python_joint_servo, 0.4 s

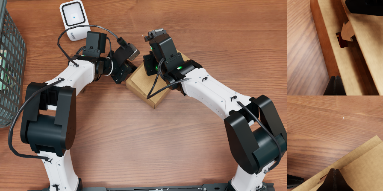R joints 29 111 73 -12 4 15, 446 -6 97, 62 27 -73, 29 -95 -11, 0. L joints -9 119 72 -16 39 31, 421 58 52, 23 -71 -67, -83 -50 25, 0. Camera 31 32 901, 32 -1 -95, -3 -100 0
right.servo_j([0.513, 1.934, 1.269, -0.206, 0.077, 0.258])
right.gripper.move(0.000)
left.servo_j([-0.161, 2.082, 1.262, -0.282, 0.685, 0.545])
left.gripper.move(0.000)

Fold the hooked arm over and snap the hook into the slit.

right.servo_j([0.500, 1.939, 1.254, -0.211, 0.123, 0.283])
